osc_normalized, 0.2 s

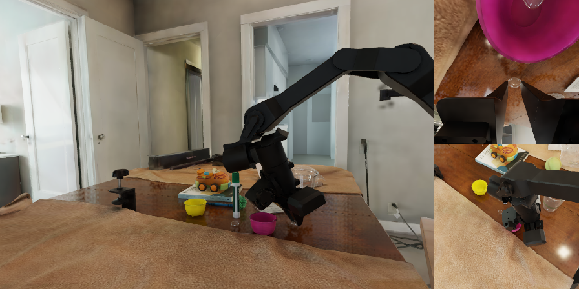R 365 12 22, -22 -30 -93, 80 -60 0, 15. Camera 189 541 239, 59 -80 -8, -80 -59 -3

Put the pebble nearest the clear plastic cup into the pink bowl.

[0.019, 0.014, 0.057, 0.000, 0.000, 0.006, 0.91]
